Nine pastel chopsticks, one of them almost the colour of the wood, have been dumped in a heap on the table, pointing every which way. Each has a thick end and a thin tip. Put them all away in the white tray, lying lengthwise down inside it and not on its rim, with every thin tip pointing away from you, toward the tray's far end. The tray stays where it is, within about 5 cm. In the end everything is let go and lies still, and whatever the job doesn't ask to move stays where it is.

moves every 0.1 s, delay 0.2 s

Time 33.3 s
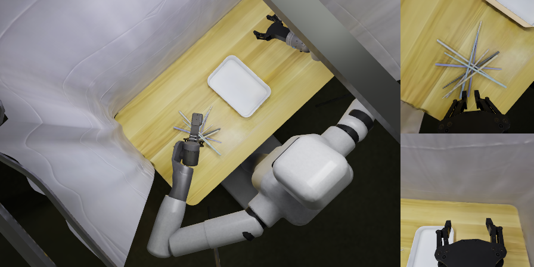C588 R559782369439558554565497576072e667775306 L495824256504598520599499485016e471746170

Re518469508 L504502497495503502500
R502502500 L504502497495503502500
R500502499 L504501497495503502500
Re511476506 L502500498496502501500
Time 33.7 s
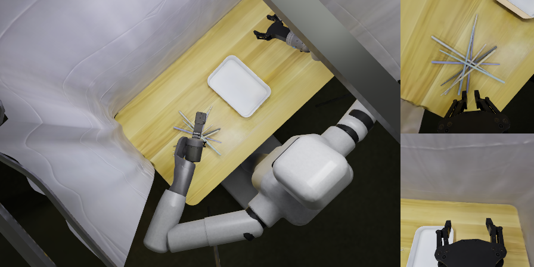C588 R559782369440558554565497576072e670770307 L497825255503599514598500481016e470741176

Re511476506
Le500492503
Le500494502
hold
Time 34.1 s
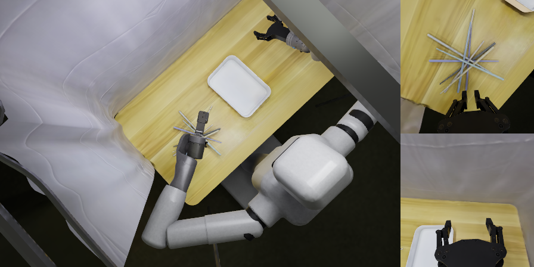C588 R559782369440558554565497576072e672766308 L498825254503599510598499480016e469738179

hold
hold
hold
hold
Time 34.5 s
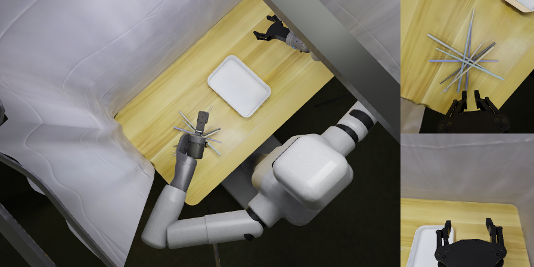C588 R559782369439558554565497576072e672765308 L498825255502599510598500480016e469737179

hold
hold
L505505498500505500500
L510510496499510501500
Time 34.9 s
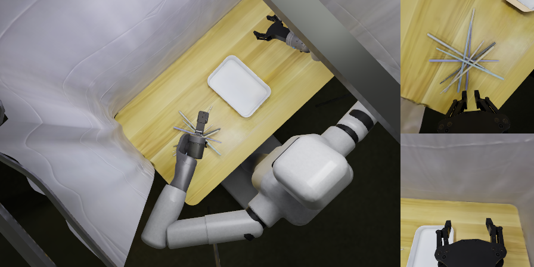C588 R559782369439558554565497576072e672765308 L497825255502599510598500478016e469737180

L517515492497514500500
L518517492497517500500e499495514
L519517491497518500500
L518516491498518501500
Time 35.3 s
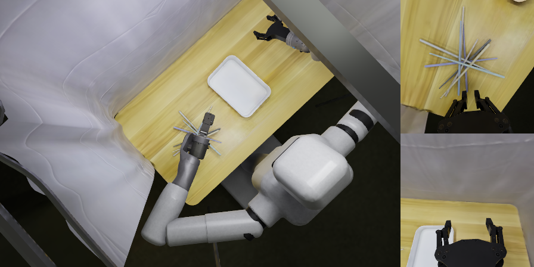C588 R559782369439558554565497576072e672765308 L502830253502600508592501462016e469738183

L519517491498518501500
L519518490497518501500e501485526
L518517490497518501500e503481531
L514516491498518502500
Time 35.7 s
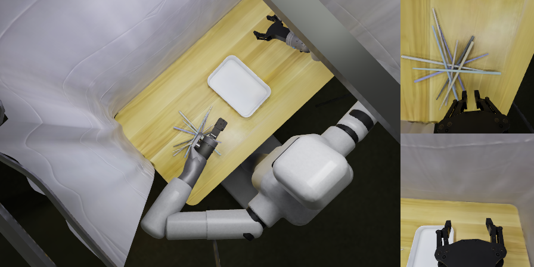C588 R559782369439558554565497576072e672765308 L510838250503600505578501437016e469735191

L510510493498510501500
L510509493498509501500
L511511495499511501500e504494520
L513511493498511500500e505494521
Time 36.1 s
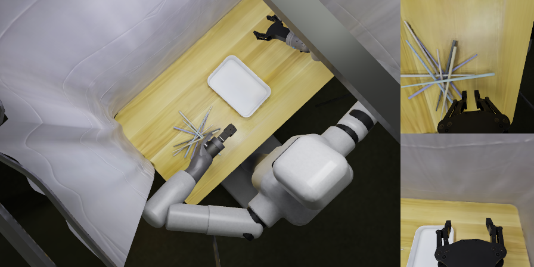C588 R559782369439558554565497576072e672765308 L512842249500600503567502426016e470732199

L505506496499507501500
L505505497499505501500
L506505497500506500500
L507506496500506500500
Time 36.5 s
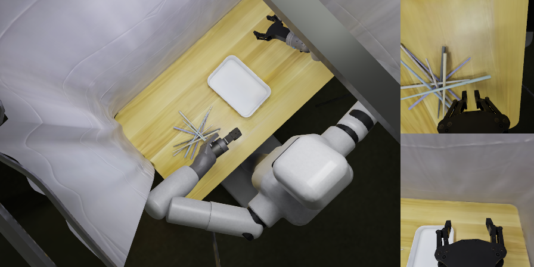C588 R559782369439558554565497576072e672765308 L516845247500600502557502418016e471731205

L507505494499505500500
L507505496499506501500
L507506496499506501500
L505504497499521500500
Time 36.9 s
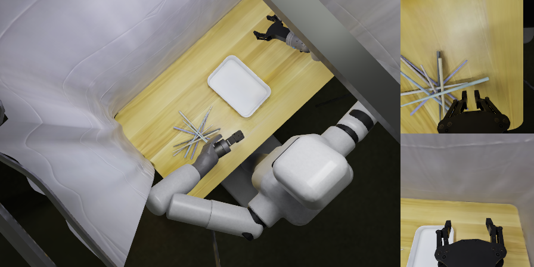C588 R559782369439558554565497576072e672765308 L518847247499600502551502414016e472729209

L502501498499536500500
L497499497499542501500e511475517
L497499496499542501500e508483510
L500500495498540501500
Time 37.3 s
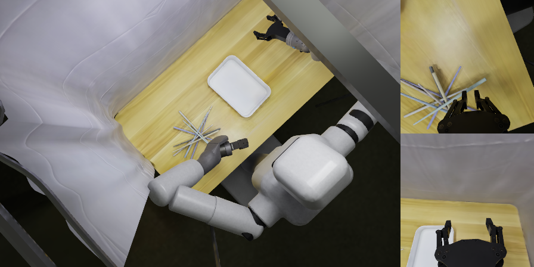C588 R559782369439558554565497576072e672765308 L519848247500600502501502400016e476723216

L500499497499541501500
L499499497499542501500e498499496
L500500496499540500500e494505490
L502501498499522499500
